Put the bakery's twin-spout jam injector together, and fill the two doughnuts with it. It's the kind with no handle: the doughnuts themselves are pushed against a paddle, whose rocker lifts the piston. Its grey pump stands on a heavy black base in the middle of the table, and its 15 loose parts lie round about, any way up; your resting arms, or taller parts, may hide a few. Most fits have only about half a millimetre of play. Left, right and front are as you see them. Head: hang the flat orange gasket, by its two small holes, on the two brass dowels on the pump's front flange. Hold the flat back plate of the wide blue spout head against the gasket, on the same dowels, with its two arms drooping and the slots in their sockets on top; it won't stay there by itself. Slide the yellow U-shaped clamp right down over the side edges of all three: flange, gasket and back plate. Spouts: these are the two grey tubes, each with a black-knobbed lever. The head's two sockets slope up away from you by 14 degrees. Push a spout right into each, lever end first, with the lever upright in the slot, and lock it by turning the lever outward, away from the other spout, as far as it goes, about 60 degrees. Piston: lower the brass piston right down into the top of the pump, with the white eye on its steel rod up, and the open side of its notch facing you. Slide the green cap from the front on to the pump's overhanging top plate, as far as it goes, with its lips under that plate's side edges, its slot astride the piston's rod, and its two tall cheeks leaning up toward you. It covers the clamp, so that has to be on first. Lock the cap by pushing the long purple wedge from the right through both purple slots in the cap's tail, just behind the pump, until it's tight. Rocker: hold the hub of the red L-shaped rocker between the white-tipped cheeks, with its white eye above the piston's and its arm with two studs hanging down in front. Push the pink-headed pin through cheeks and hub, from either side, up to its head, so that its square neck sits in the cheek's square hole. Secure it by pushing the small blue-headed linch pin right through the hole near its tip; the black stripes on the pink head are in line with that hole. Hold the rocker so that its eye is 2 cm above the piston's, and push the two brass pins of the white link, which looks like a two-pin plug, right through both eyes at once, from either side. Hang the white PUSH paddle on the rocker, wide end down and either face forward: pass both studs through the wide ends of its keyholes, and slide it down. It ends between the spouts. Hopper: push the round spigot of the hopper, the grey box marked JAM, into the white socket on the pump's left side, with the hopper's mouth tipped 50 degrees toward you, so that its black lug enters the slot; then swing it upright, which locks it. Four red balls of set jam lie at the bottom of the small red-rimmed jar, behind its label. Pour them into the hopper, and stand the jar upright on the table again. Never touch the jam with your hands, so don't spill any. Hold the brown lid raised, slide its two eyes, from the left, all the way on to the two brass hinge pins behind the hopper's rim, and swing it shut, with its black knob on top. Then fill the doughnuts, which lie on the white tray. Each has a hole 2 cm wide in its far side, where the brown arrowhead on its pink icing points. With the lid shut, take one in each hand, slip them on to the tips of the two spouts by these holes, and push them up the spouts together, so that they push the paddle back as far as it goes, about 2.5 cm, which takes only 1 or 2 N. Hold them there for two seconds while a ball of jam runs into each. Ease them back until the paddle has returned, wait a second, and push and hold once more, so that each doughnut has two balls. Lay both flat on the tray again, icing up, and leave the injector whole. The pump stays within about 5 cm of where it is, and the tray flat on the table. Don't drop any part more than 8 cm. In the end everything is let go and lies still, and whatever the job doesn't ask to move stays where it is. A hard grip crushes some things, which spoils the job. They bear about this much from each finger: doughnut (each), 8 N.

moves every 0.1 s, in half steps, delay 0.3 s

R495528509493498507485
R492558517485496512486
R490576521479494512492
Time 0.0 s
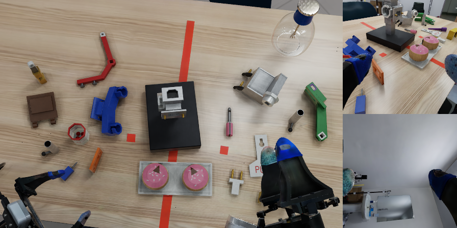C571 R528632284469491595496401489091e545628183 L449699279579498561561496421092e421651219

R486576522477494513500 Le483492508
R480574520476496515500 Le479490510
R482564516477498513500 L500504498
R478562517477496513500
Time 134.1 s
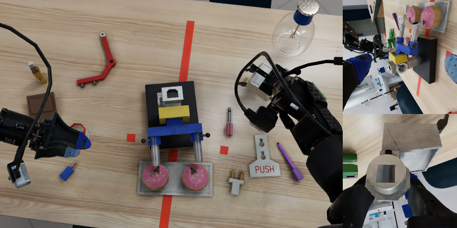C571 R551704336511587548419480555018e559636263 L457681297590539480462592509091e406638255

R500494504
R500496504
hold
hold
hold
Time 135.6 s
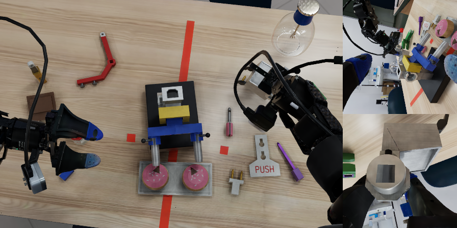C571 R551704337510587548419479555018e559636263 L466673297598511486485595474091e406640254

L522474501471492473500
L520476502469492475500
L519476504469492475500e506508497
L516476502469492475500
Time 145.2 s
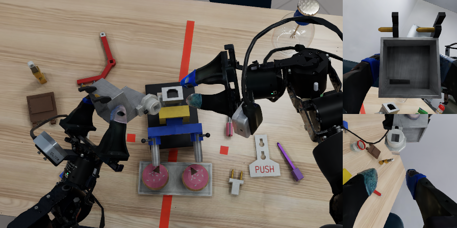C571 R501655310404526490472412538034e561634263 L470656312535453581570456444061e417653234

R541530485511502495500 L497524508495488511490
R549536484517502492500e522488479 L499528510494484515490
R562546479519504488500e525486473 L499534512492482515490
R547534485511504489500 L501522508495488511490
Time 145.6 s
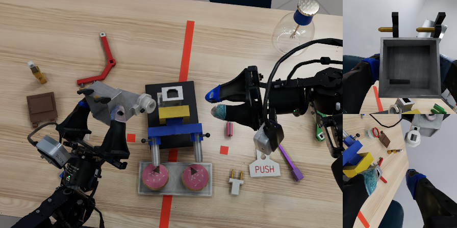C571 R511663307406533496467410528034e565634257 L468661313530458586579461453061e418653233

R543530487511504493500 L501522508493488511490
R552536482517504490500 L499526510493484513490
R566546476518506486500 L499532510492482515490
R547530485511504491500 L501522508495488511490
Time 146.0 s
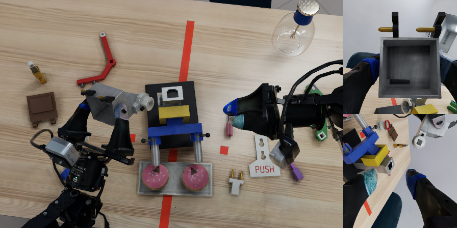C571 R519669304408539501462409517034e569633253 L467665315524464590587467464061e421655232

R517512494 L501526510493486513490
R504502500 L500536514490476521490
R502502500500500500540 L503542512486472522490
R502502500500500500540 L507540511488474521490
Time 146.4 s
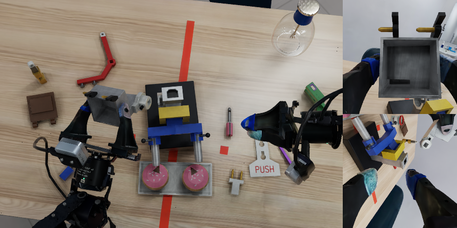C571 R528676300411544506456411509034e571632249 L466671316517470594593474475061e424657232

R504500500502500500540 L513540509486474522490
R502500502502500500523 L515538508486476520490e561518491
R500500500500500500511 L517522504493488511490e551512486
L512518503493486507490
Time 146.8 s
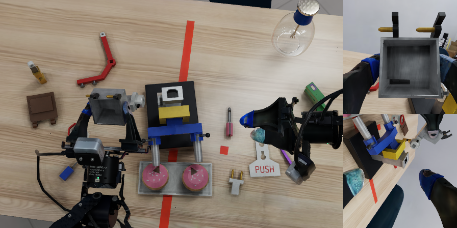C571 R529676300411545507456411509073e571632249 L464679318501480598599489496061e430660232

L514520502491486511490
L521516504493490509490
L517506504499494506490e536504494
L516504502e533502490
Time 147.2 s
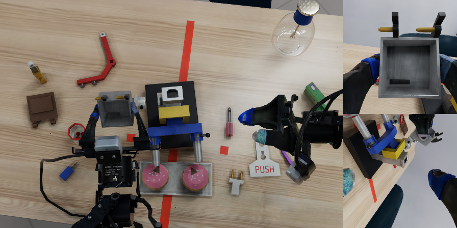C571 R529676300411545507456411509090e571632249 L466683318492486599600499508061e439662230

L512506501
L516504500
L514502500
L510500501
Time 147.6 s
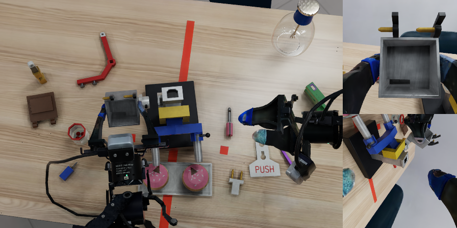C571 R529676300411545507456411509090e571632249 L469684319488487598599502512061e445663230

L508500501e517500492
L508500501e517498492
L504504500
L504506498
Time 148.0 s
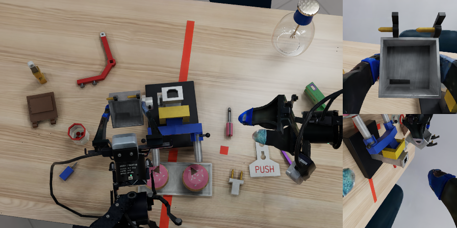C571 R529676300411545507456411509090e571632249 L470684319488487599599502512061e447663230

L502504498
hold
hold
hold
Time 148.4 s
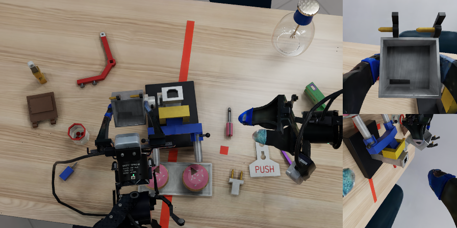C571 R529676300411545507456411509090e571632249 L471684319488487598599502512061e449663229

L504502502498502500490
L504500504496500498490
L504498504
L504496502
L508496501
L508496501
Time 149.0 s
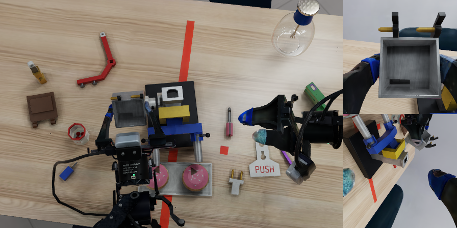C571 R529676300411545507456411509090e571632249 L471685319488490599599502512061e449663229

L510494503
L510494503
L508494501
L506494501e509498495
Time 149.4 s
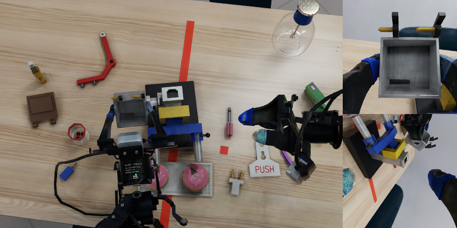C571 R529676300411545507456411509090e571632249 L472685319488490599599502513061e450663229

L506494501e509498495
L506496499
L506498499
L506498499
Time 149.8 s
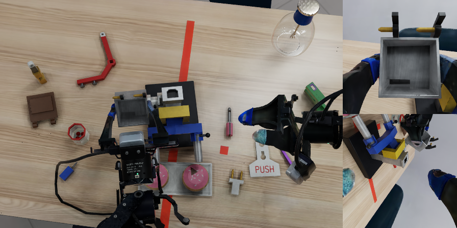C571 R529676300411545507456411509090e571632249 L473685319487489599599503513061e451663229

L506498499
L506498499
L506498499
L504500500
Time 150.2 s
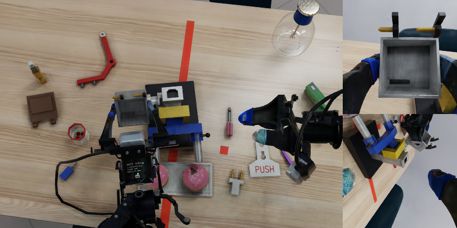C571 R529676300411545507456411509090e571632249 L473685319487489599599503514061e451663229

L504500500
L504498500
L504500500
L504500500
L502500500
L498500500500504500490
L496502498
L494502499
L496500498
L496498498
L498496496
L498498496
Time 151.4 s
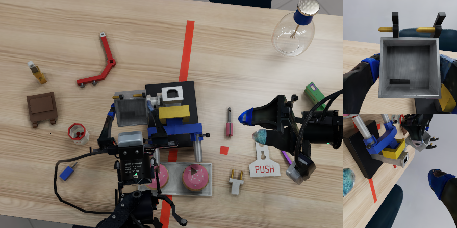C571 R529676300411545507456411509090e571632249 L473685319489489599599502512061e450663229

L500498500
L502498504
L502498502
L502496502
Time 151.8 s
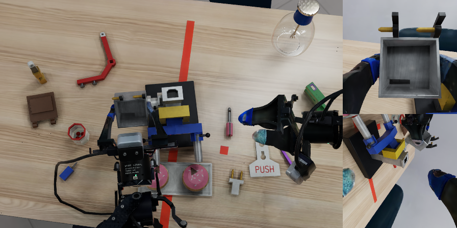C571 R529676300411545507456411509090e571632249 L473685319489490599599502512061e450663228

L502496500
L502496498
L502498498
L502500500
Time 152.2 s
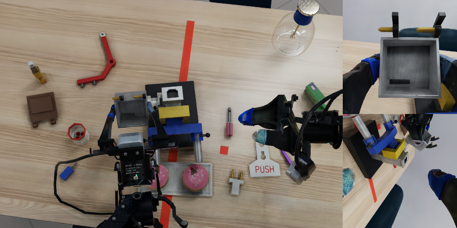C571 R529676300411545507456411509090e571632249 L473685319488490599599502512061e450663228

L500500502
L500502504
L501500506
L501496508
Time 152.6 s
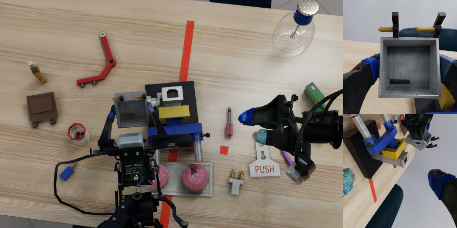C571 R529676300411545507456411509090e571632249 L473685318488490599599502512061e450663228

L502496504
L504496500
L504496500
L504496500
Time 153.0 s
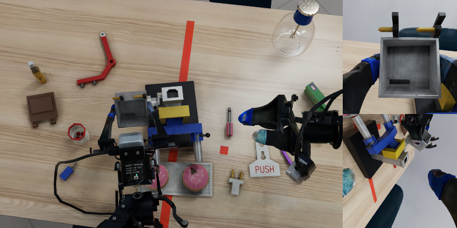C571 R529676300411545507456411509090e571632249 L473685319488490599599503512061e450663228

L504496500
L504496500
L504496500
L504496500
L504496500
L502496500
L502496500
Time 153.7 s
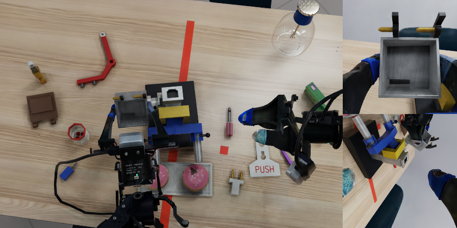C571 R529676300411545507456411509090e571632249 L473685319488490599599503512061e451663228

L502496500
L502496500
L502498502
L502498502
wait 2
L502498500
L500500500
L498502498
L496504498
L494506499
L494508499
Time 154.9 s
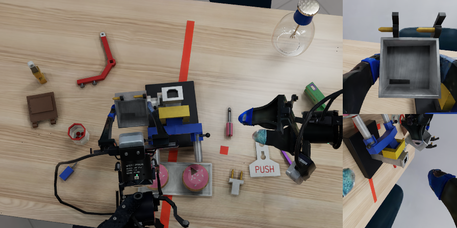C571 R529676300411545507456411509090e571632249 L473685318488490599599503513061e451663228

L494504501
L494502503
L495500507
L497498506
